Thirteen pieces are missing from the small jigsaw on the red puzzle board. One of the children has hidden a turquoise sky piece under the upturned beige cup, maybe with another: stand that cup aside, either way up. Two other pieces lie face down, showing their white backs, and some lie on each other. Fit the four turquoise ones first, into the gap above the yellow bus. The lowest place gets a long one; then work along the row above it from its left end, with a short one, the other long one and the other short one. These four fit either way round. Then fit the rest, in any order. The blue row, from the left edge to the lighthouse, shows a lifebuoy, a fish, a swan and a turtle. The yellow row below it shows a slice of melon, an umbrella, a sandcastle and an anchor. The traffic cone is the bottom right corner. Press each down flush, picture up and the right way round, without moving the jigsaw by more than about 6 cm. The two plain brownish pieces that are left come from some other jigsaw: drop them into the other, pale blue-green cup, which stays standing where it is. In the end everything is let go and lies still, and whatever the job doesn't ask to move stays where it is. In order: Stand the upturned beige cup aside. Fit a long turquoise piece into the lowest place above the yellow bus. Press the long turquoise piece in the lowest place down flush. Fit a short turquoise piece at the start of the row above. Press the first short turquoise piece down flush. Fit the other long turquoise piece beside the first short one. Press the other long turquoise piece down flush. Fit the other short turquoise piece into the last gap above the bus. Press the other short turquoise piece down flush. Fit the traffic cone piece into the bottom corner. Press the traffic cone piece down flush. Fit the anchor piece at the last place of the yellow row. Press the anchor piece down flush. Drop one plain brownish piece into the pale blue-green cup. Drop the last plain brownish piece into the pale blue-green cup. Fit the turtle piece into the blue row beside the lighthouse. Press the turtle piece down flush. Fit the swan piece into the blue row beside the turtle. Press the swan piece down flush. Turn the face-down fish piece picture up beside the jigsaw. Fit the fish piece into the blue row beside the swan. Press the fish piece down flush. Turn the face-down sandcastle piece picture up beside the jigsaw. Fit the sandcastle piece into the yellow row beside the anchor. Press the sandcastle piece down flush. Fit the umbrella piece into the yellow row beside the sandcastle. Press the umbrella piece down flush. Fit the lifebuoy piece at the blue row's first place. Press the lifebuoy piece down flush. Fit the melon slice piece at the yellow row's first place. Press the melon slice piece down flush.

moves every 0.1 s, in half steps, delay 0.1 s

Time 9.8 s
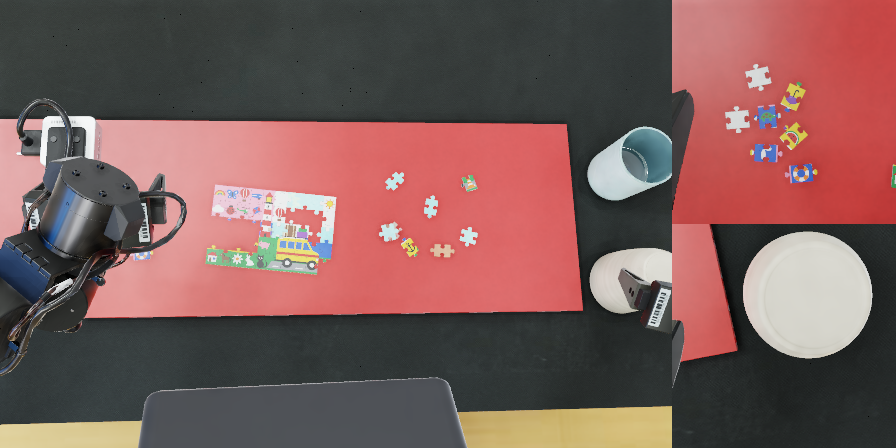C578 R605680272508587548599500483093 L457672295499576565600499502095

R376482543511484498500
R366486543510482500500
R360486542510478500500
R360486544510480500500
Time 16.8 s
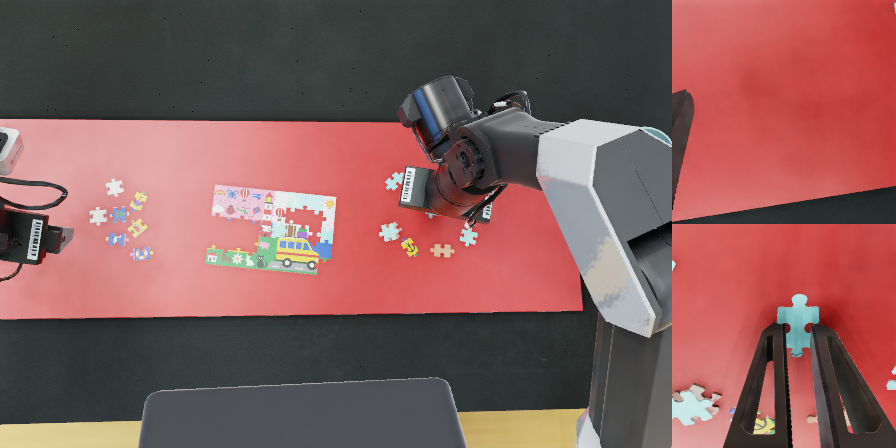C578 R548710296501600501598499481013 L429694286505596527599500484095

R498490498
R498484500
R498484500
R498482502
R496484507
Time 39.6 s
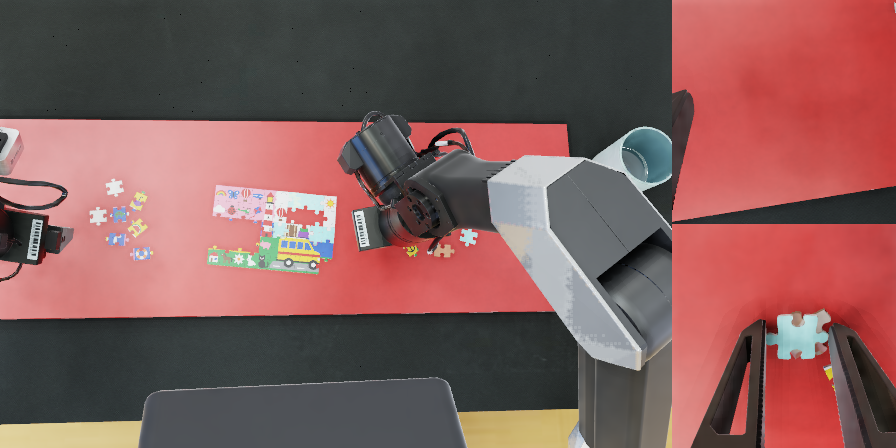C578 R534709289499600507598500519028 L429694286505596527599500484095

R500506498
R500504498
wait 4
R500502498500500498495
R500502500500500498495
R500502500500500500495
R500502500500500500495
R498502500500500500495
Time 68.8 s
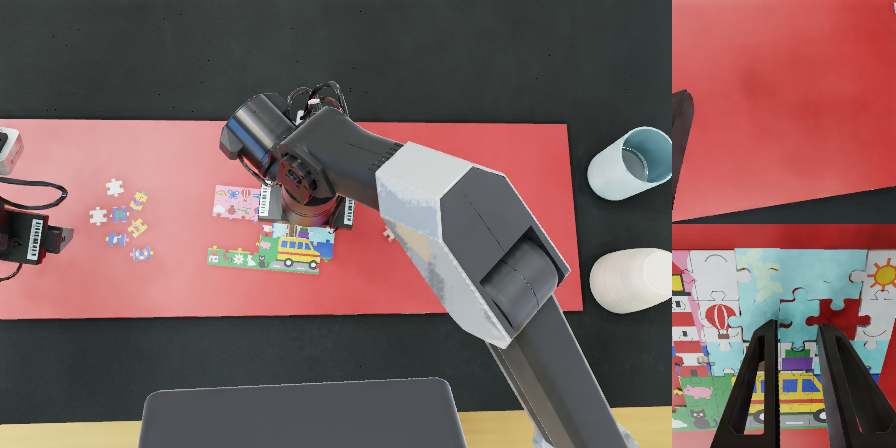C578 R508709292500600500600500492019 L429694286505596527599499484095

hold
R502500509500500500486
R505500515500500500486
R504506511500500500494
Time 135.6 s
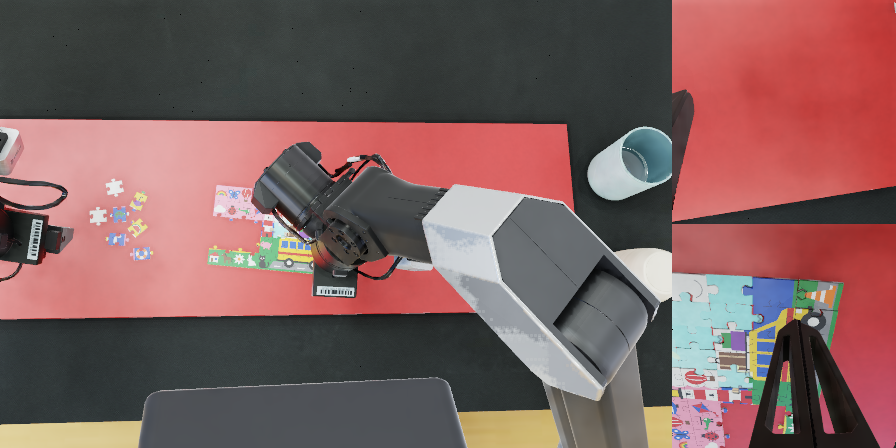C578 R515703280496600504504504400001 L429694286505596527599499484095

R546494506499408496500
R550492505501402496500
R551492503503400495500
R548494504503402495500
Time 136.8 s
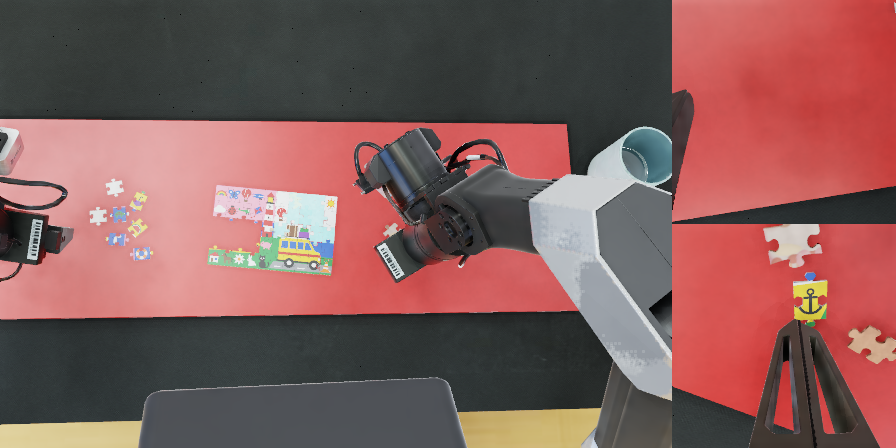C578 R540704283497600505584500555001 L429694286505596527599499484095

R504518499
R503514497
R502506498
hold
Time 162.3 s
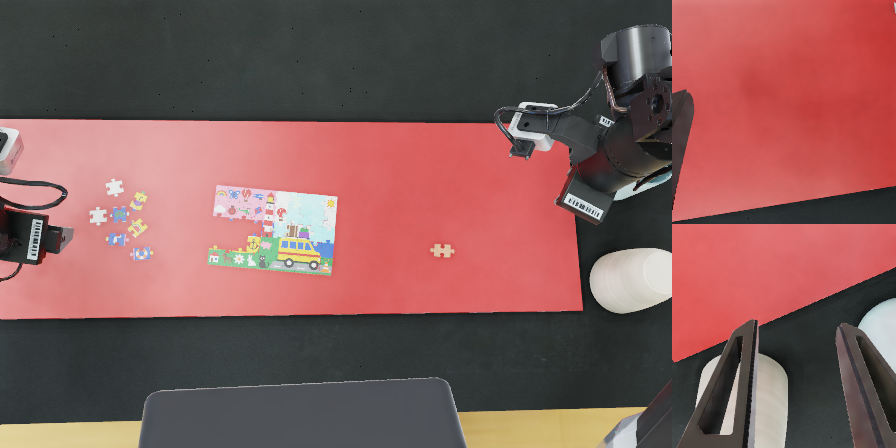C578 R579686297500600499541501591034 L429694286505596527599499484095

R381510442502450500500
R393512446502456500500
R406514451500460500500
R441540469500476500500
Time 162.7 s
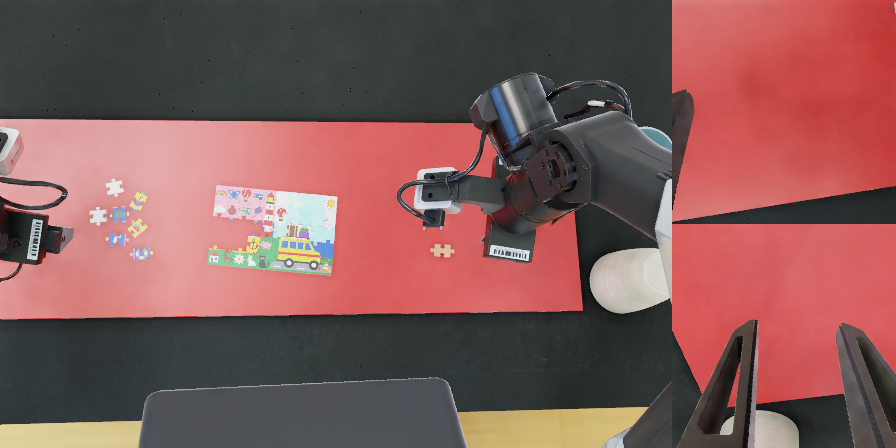C578 R557688286500600499511500599034 L429694286505596527599499484095

R471564484500488500500
R494586489
R500590492
R504564493
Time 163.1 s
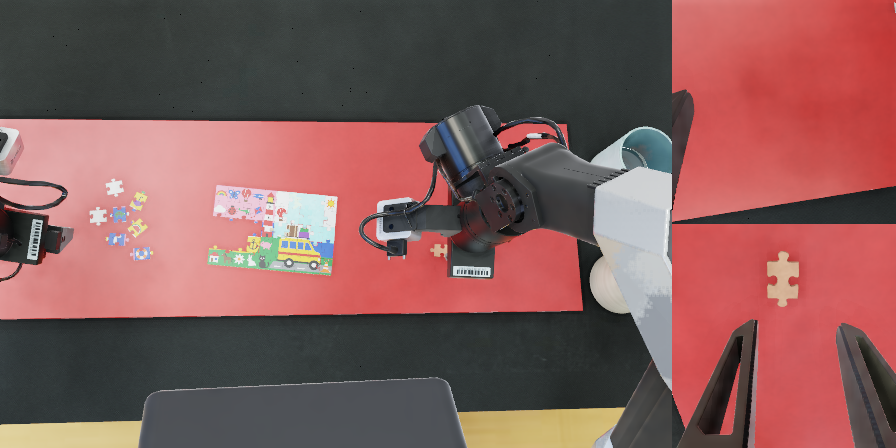C578 R550700284499600501503499600034 L429694286505596527599499484095

R506536493
R505512497
R502504498
hold
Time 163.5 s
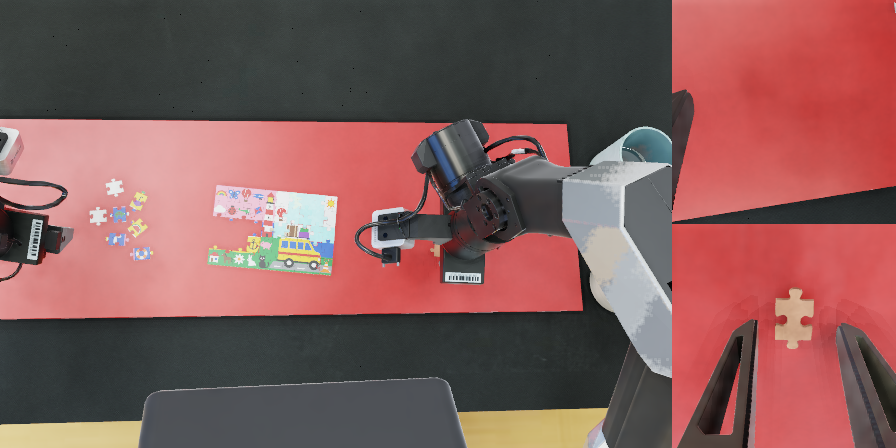C578 R551707283500600499503501600034 L429694286505596527599499484095

hold
hold
R502504498502500498488
R503508497502500498488
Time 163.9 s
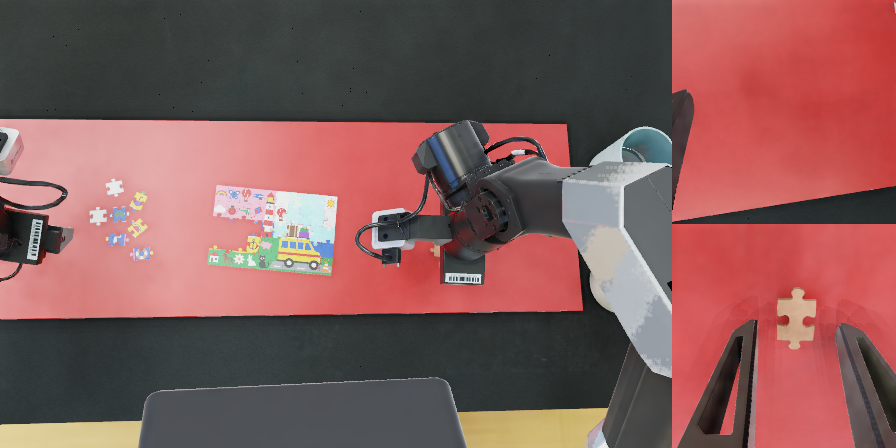C578 R551707283500600500503500600032 L429694286505596527599499484095

R501514496500500500493
R500518498
R500516498
R503512497
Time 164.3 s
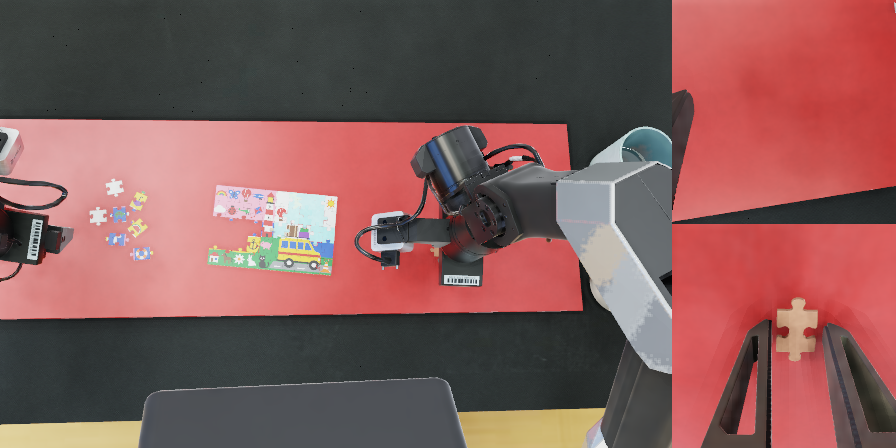C578 R551710283500600501503499600024 L429694286505596527599499484095

R500506498
R500504498
R500504498
R500506498
R500506498
R500504498
R500504498
R500504498
R500504498
R500504498
R500504498
R500504498
R500504498
R500504498498502500495
R500504498498502500495
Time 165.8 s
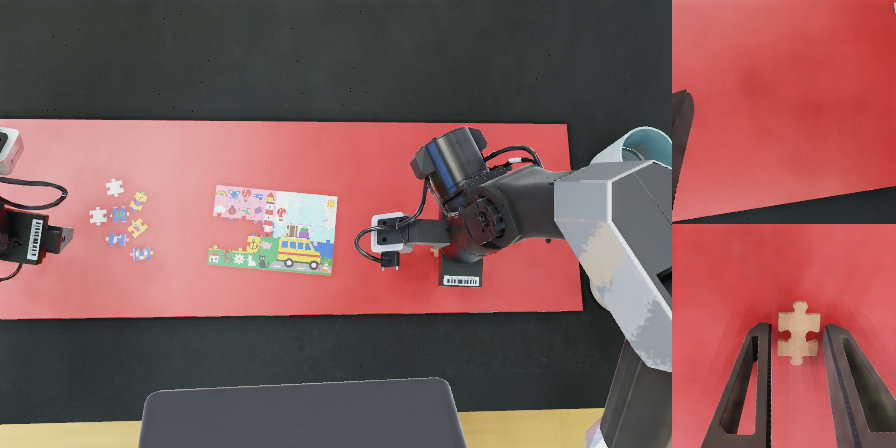C578 R551710283500600501503499600023 L429694286505596527599499484095

R500504500500500500495
R500504500500500500495
R500504500500500500495
R500504500500500500495
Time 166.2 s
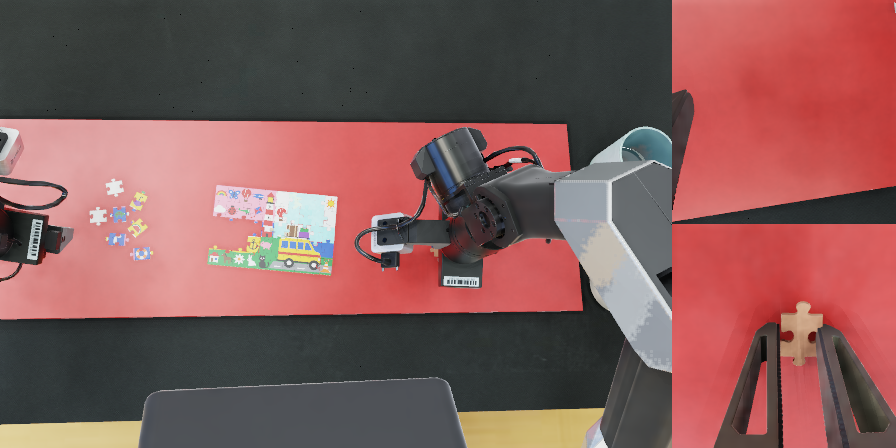C578 R551710283500600500503500600017 L429694286505596527599499484095

R500504500500500500495
R500504500500500498495
R500504500500500498495
R502504500498500500495
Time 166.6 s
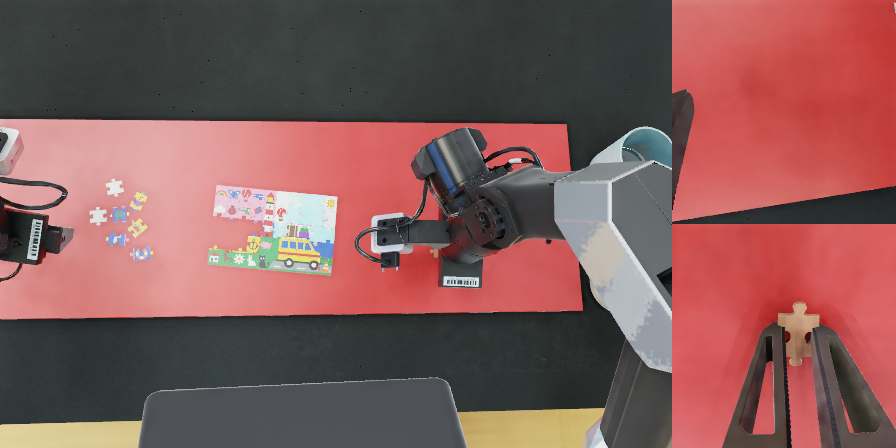C578 R551710283500600501503499600014 L429694286505596527599499484095

R502504500498500500508
R502500500
R502496500
R502492498
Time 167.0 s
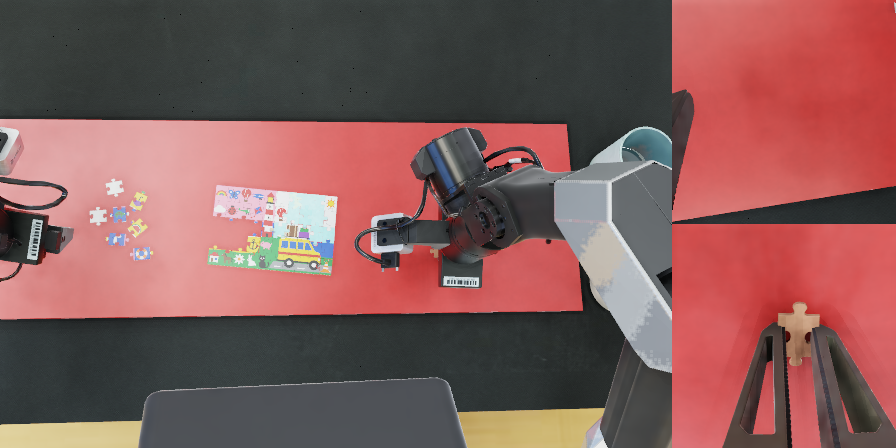C578 R551710283500600500503500600014 L429694286505596527599499484095

R502488498
R500486500
R499486504
R497488505
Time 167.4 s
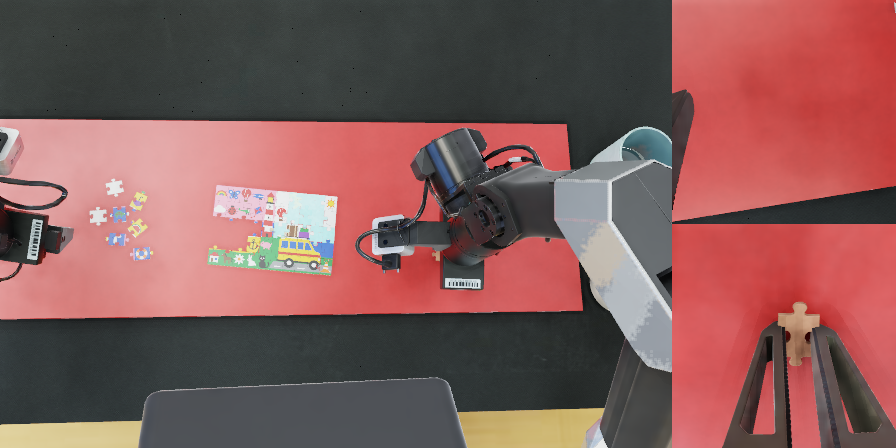C578 R552710282501600498502502600014 L429694286505596527599499484095

R497488503
R499490506
R499490506
R497490505
R499490504
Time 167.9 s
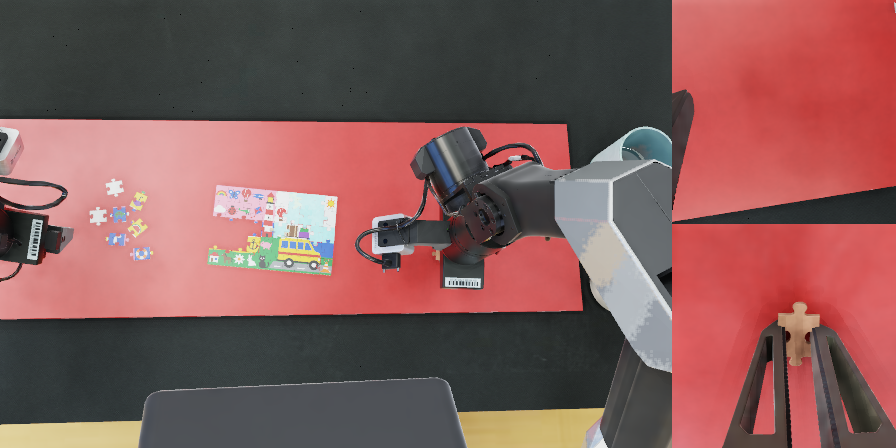C578 R551709282501600498502502600014 L429694286505596527599499484095

R500494502
hold
hold
hold
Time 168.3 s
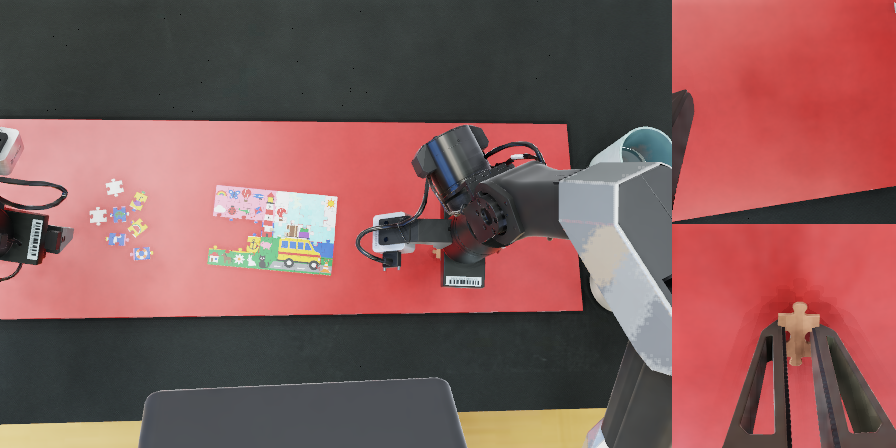C578 R551708283500600499503501600014 L429694286505596527599499484095

R500490500
R500480500
R503448505
R505422505
R534402524
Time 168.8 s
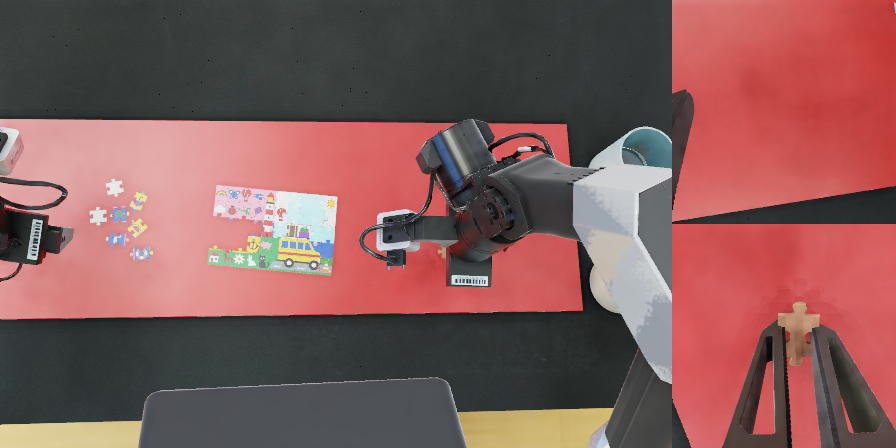C578 R552702282501600498503502600014 L429694286505596527599499484095

R562398536
R595418551504504501500
R609438556504504501500
R617470556502506500500
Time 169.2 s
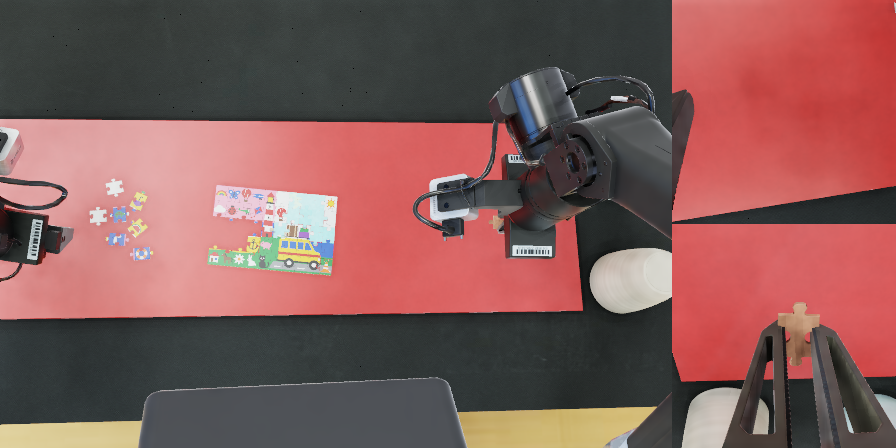C578 R566685289501600500500500600014 L429694286505596527599499484095

R617490556500506500500
R619504554498506500500
R619508554
R614506551
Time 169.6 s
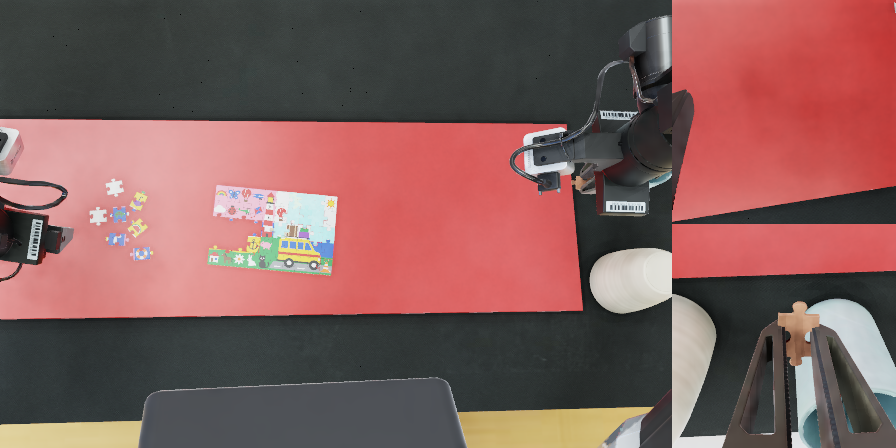C578 R588681300501600500501500600014 L429694286505596527599499484095

R610506550
R576506535
R546508522
R514506509
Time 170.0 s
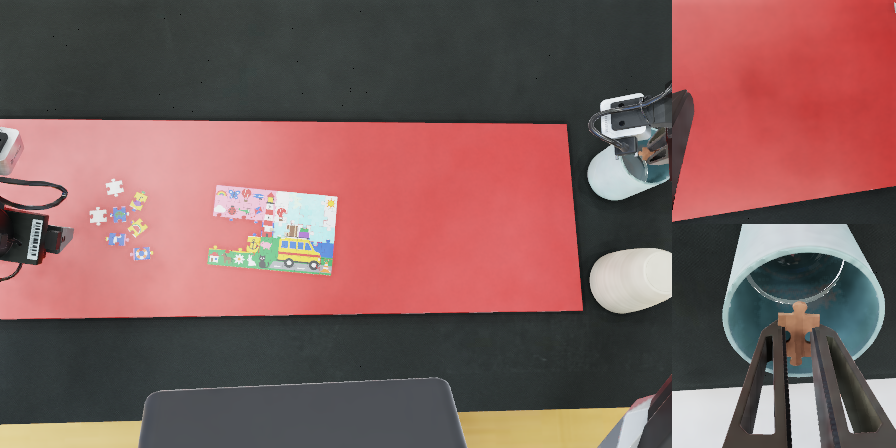C578 R606681308502600500504500600014 L429694286505596527599499484095

R503504505
R500506500
R500506500
R500506498
R498504498
R498504498
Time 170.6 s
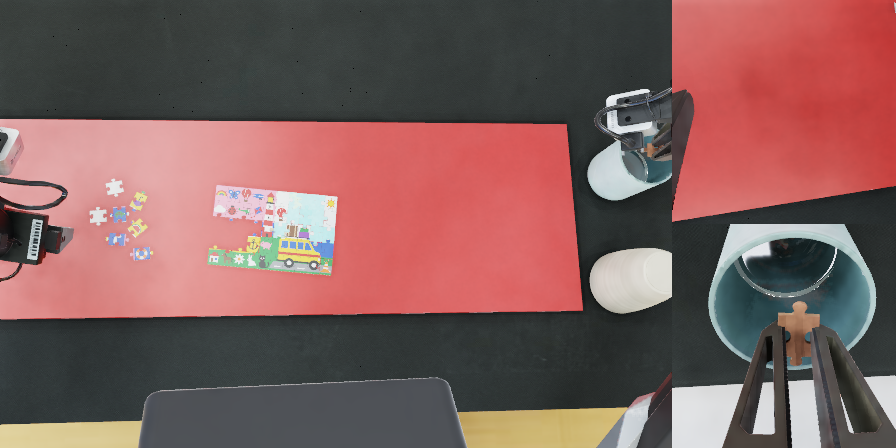C578 R607681309501600500503500600014 L429694286505596527599499484095

hold
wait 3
R500500500500500502514
R500500500500500500506
hold
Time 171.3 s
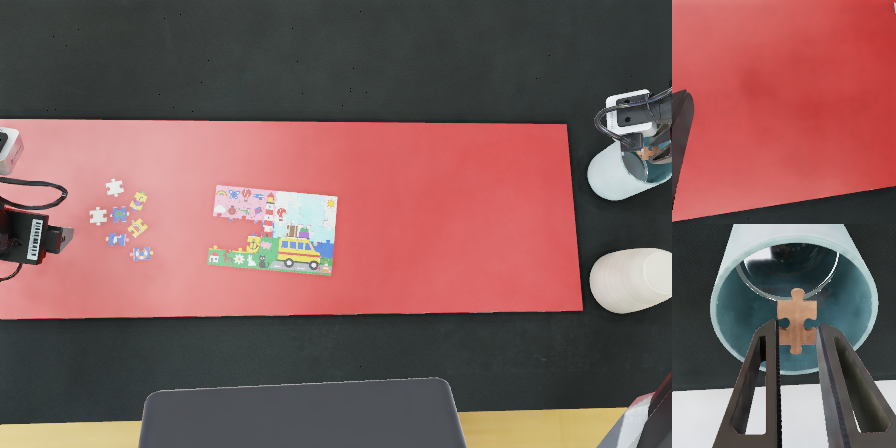C578 R607682309500600500503500600021 L429694286505596527599499484095

hold
hold
hold
hold
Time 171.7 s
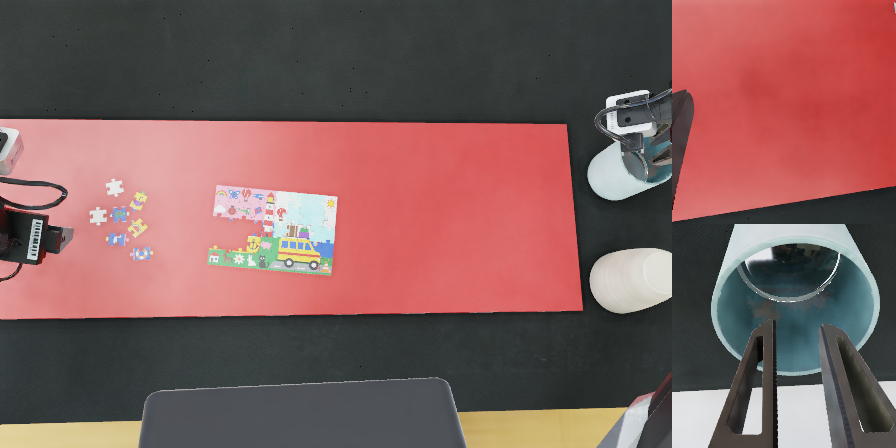C578 R607682309500600500503500600020 L429694286505596527599499484095

hold
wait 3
R487504495500512502500 L505504503500510502460
R476506489501522506500 L511506504498520502460
R431518467503556513500 L529520510491554502460
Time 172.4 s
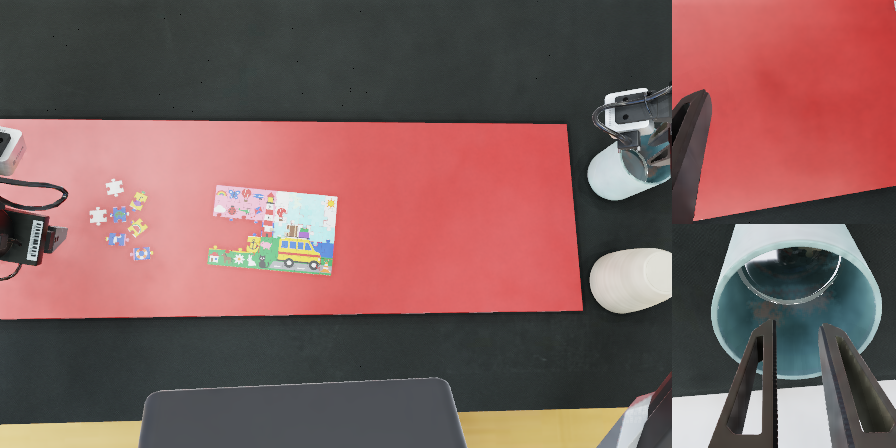C578 R606683308500600500510500600020 L430694287505596526598500480071

R398524450506586518500 L546530514487586505477
R373528434508594520500 L555540518486600509489
R371532432512598519500 L560546517485606511500
R372532430515594515500 L558548516485602513500
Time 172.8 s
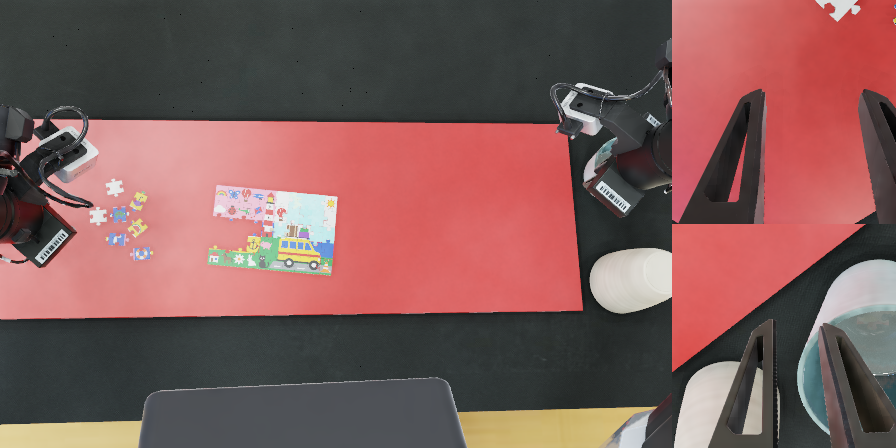C578 R588688300492599510570499572020 L438698290511598515567503426038

R376530431516592512500 L556550516489598514500
R413520449513558507500 L539538510492566509500
R444512466507526504500 L524526503495534505500
R479506485504512501500 L508514502497514503500
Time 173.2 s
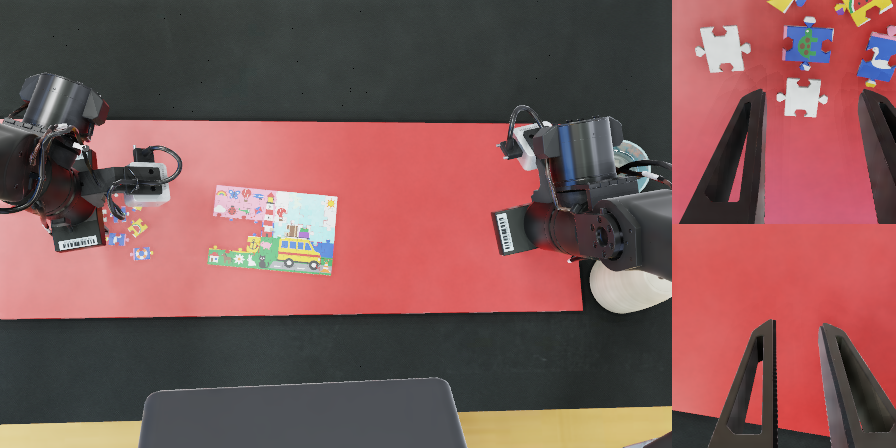C578 R568694290495597524597500523020 L447706292509600503515501401038

R489502494 L504504501
hold
hold
hold
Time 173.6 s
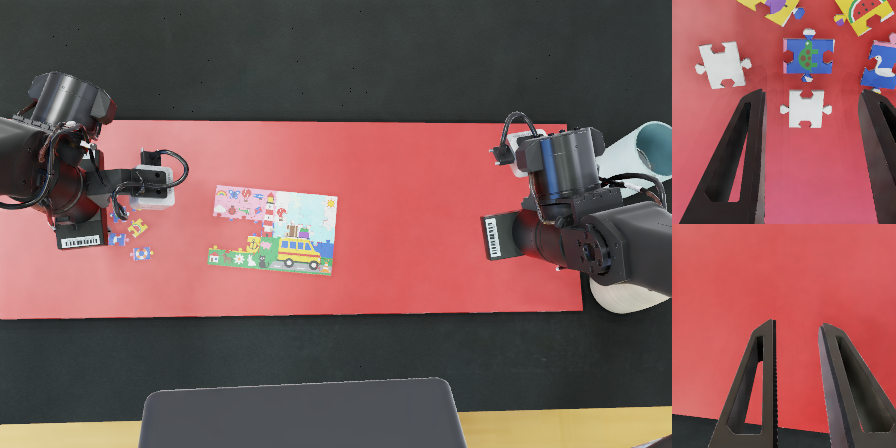C578 R566694289495597525598500520020 L448706293508600502511501401038

hold
hold
L506502501500502500486
L510504500500502500486
